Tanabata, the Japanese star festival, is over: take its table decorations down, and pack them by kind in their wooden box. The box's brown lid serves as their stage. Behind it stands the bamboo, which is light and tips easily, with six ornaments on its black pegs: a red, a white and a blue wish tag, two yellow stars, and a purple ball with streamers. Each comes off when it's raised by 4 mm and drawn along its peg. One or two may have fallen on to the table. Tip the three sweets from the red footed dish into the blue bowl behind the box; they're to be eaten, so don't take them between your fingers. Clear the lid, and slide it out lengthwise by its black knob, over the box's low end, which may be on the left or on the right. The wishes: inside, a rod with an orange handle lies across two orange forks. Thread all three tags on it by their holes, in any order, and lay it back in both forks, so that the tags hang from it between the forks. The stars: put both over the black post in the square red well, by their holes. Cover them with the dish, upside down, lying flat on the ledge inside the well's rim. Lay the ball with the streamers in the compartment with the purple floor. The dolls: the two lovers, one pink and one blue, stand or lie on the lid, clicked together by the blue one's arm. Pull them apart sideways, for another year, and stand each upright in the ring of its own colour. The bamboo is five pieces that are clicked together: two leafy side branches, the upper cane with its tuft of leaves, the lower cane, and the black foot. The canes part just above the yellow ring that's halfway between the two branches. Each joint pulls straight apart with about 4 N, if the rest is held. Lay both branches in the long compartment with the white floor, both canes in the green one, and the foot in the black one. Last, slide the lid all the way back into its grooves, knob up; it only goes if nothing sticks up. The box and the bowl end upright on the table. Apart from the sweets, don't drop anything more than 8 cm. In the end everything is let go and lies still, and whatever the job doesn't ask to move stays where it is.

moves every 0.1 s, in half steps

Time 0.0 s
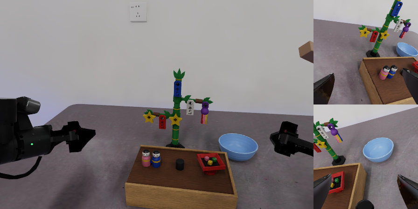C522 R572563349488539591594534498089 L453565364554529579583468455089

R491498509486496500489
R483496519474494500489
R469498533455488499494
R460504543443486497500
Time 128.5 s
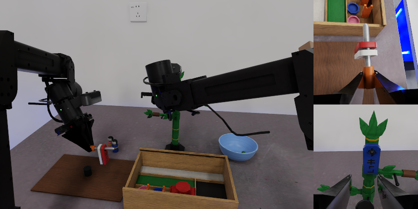C522 R513556413519527594598501480034 L453585376546584471482478404014

R516488499504516501500
R508496499500506500500
hold
hold
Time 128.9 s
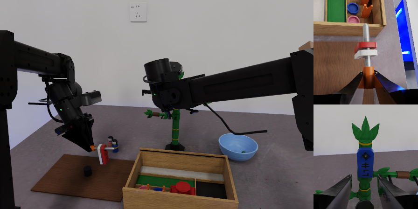C522 R515555413523526594597502475034 L453585376546584471482478404014

hold
hold
R505504517
R510510537499498496500
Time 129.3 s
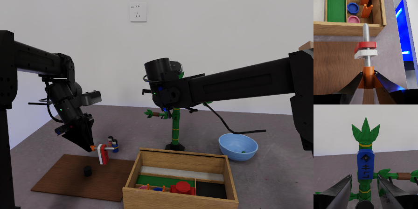C522 R515555415524526594597502475034 L453585376546584471482478404014

R512512537
R507508529
R498500514
R499498506
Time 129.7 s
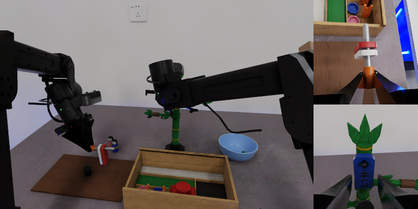C522 R517557420523527593597500476034 L453585376546584471482478404013

R498498502500498500479
R498498502500498500479
R500498502500500500489
R500500502500500500490
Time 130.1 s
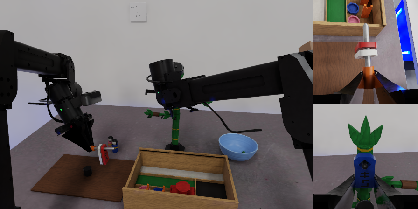C522 R517557420523527594597501476023 L453585376546584471482478404013

R500500500500500498490
R500502500500500498490
R500494500
R500488500
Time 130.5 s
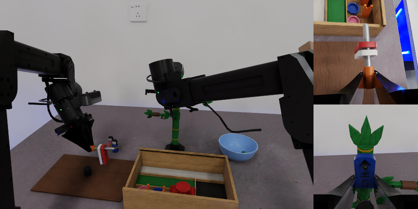C522 R517556420523527594597500476023 L453585376546584471482478404013

R500490500
R500496500
hold
hold
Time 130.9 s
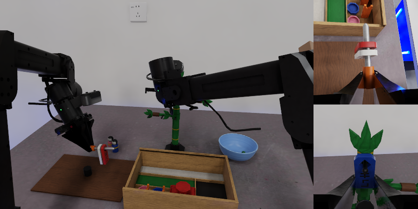C522 R517556420523527594597500476023 L453585376546584471482478404013

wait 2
R500502500
R500504500
R498504490
R497504480
R494500473
R493494471
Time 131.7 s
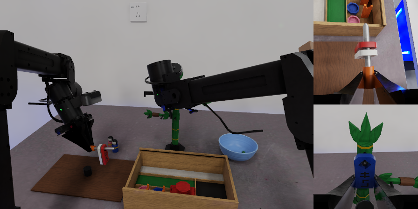C522 R516557417523527593597498477023 L453585376546584471482478404013

R495494470
R495494468
R477510473496488503490
R462526480492474501490
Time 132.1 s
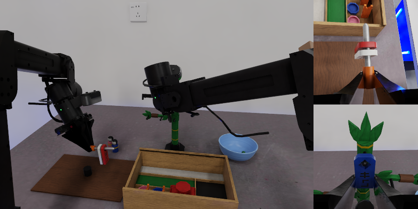C522 R514557412520527594598499479023 L453585376546584471482478404013

R439552488485452496490
R421578490478434489490
R414600479473422486490
R418622467468420479490
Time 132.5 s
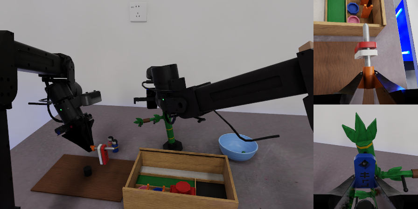C522 R500558411483527595599501517023 L453585376546584471482478404013

R423638448468418475490
R437654435465422471490
R462656427469430471490
R484656426471436470490
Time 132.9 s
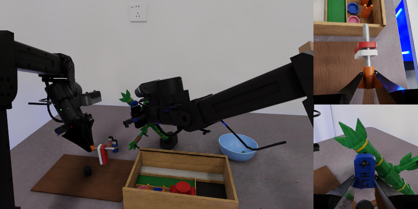C522 R482571398437535569573498568023 L453585376546584471482478404013

R498634425478440477490
R494588422490438489490
R474526411504432510490
R467516394504426514490
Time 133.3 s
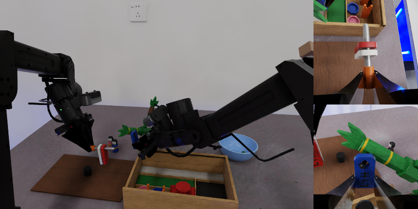C522 R482587385420543541545499589023 L453585376546584471482478404013

R461512399502434514490
R460504415502446514490
R452496441500460512490
R444490456500472510490
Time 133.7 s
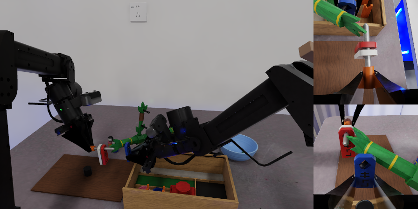C522 R478590377411539523525499597023 L453585376546584471482477404013

R456486465499480508490
R472488466499482508490
R480490467497484507490
R480490467497484507490
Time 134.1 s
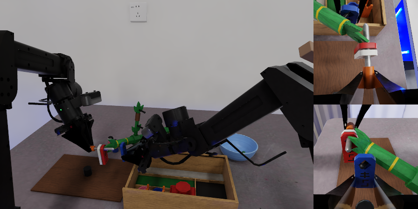C522 R476590377410539522524499597023 L453585376546584471482477404013

R482490466497484507490
R483490468497484507490
R483490468497484507490
R485492472497486507490
R490494477497490505490
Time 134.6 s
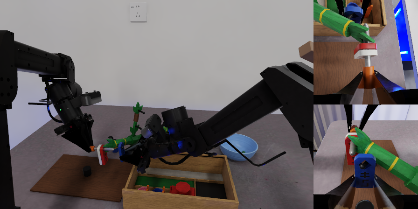C522 R475589376409537520521499598023 L453585376546584471482477405013

R491496481498492502490 L501500504
R491496481498490502490 L501500504
R493496481498490502490 L501500504
R493496481498492502490
R490496475496490503490
R487496470496488503490
R485496468497486505490
R484496462497484505490
R481494456497482505490
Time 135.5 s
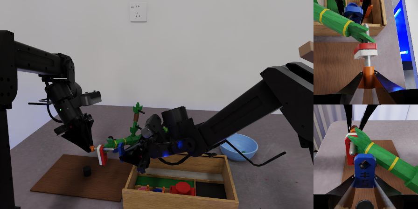C522 R474589375409537520521500598023 L453585376546584470481477405013

R479494455497482505490
R481494456496482503490 L503500504
R481494458496482503490 L503500506
R483494458496482503490 L503500506
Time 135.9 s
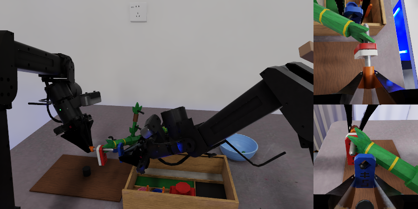C522 R474589375409537519521501598023 L453585375545584470481476405013

R483494458497482505490 L505500505
R483494458497482505490 L505500505
R483494458497482505490 L503500506
R483494458497482505490 L503500506
R483494458497482505490 L503500506
R481494455497482505490 L503500506
R478494453497482505490 L503500506
R478494453496482503490 L503500506
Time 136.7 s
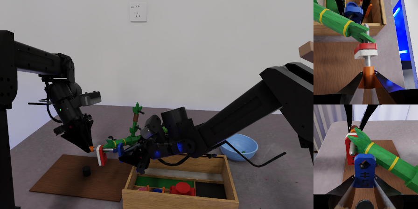C522 R474590375409537520521500598023 L453585375545584470481476405013

R478494453496482503490 L503500506
R480494453497480505490 L505498505
R480494453497480505490 L505498505
R480494453497480505490 L505500505
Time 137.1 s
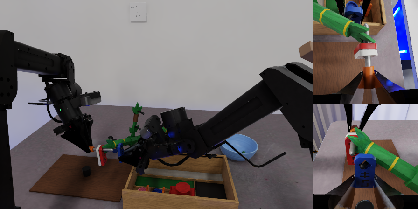C522 R474590375409537520522500598023 L453585375545584470481476405013

R480494453497480505490 L505498505
R480494453497480505490 L505498505
R480494453497480505490 L505498505
R480494453496480503490 L505498505
R478494451496480503490 L505498505
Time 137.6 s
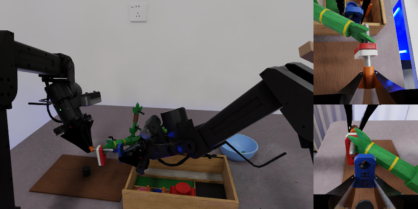C522 R474590375409537520522500598023 L453585375545584470481476405013

R478494451496480503490 L505500505
R478494453497480505490 L505500505
R478494453497480505490 L505498505
R478494453497480505490 L505498505
R478494453497480505490 L505498505
R478494453497480505490 L505498505
R478494453497480505490 L505498505
R478494453497480505490 L505498505
R478494453497480505490 L505498505
R478494453496480503490 L505498505
R478494453497480505490 L505498505
R478496453497480505490 L505498505
R478494453497480505490 L505498505
R478494453497480505490 L505498505
R478494453497480505490 L505498505
R478494453497480505490 L505498505
R478494453497480505490 L505498505
R478494453497480505490 L505498505
R478494453497482505490 L505498505
R478494453497482505490 L505498505
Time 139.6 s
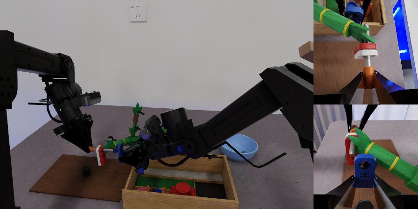C522 R474590375409537521522500597023 L453585375545584470481476405013

R478494453496480503490 L505498505
R478494453494480503490 L505498505
R480494453496480503490 L505498505
R480494453497480505490 L505498505
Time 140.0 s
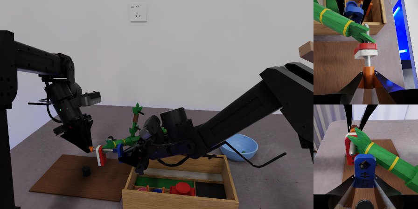C522 R474590375410537521523500597023 L453585375545584470481476405013

R480494453497480505490 L505498505
R478494453497480505490 L507498505
R478494453497480505490 L505498505
R480494453497480505490 L505498505
R478494453497480505490 L505498505
R478494453497480505490 L505498505
R478494453496480503490 L505498505
R478494453497480505490 L507498505
R478496453496480503490 L507498505
R478494453497480505490 L505498505
R478496453497480505490 L507498505
R478494453497480505490 L507498505
R478494453497480505490 L505498505
R478494453497480505490 L505498505
R478494453497480505490 L507498505
R478494453497480505490 L507498505
R478494453496480503490 L505498505
R478494453496480503490 L505498505
R478496453496480503490 L505498505
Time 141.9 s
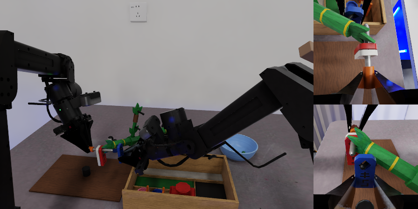C522 R474590375410537521523500597023 L453585375545584470481476405013

R478496453497480505490 L507498505
R478496453497480505490 L507498505
R478494453497480505490 L507498505
R478494453497480505490 L507498505
R478494453497480505490 L507498505
R479494455497484505490 L507498505
R481494458497488505490 L507498505
R482494462496490503490 L507498505
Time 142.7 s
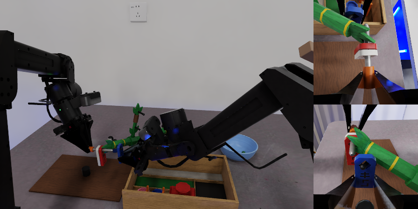C522 R474590375410537523525500597023 L453585375545584470481476405013

R482494464496492503490 L507498505
R485494468496494503490 L507498505
R485494470499494504490 L507498505
R486494474499494504490 L507498503
